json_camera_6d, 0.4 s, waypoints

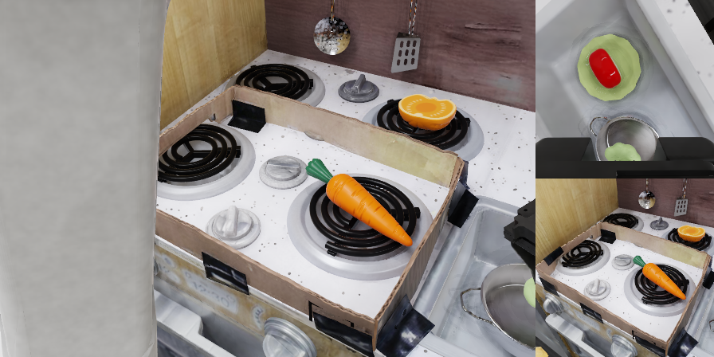R 233 80 390, 34 78 52, -87 47 -15, 15. Camera 340, -7 -75 -65
{"arm": {"position": [0.233, 0.080, 0.390], "rotation": [0.361, 0.401, -0.842, -0.868, 0.475, -0.146], "gripper": 0.015}}

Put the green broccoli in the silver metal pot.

{"arm": {"position": [0.237, 0.097, 0.410], "rotation": [0.344, 0.406, -0.847, -0.880, 0.453, -0.141], "gripper": 0.000}}
